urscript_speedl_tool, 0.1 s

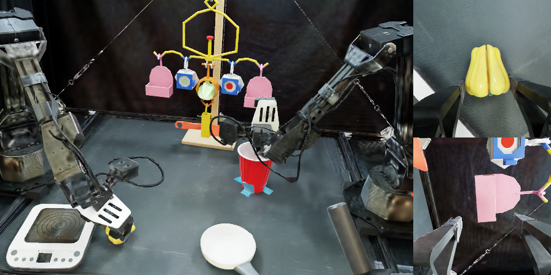R 161 424 945, -4 0 100, 1 -100 0, 62. L -176 590 646, 25 90 34, 81 0 -59, 49. Camera 618, 2 47 88, 100 -4 0

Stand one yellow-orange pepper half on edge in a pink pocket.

speedl(in_tool([0.056, 0.047, -0.074, 0.25, 0.28, -0.11]), a=5) # right
rq_move(1) # right
speedl(in_tool([0.035, 0.009, -0.092, -0.03, -0.04, -0.04]), a=5) # left
rq_move(224) # left
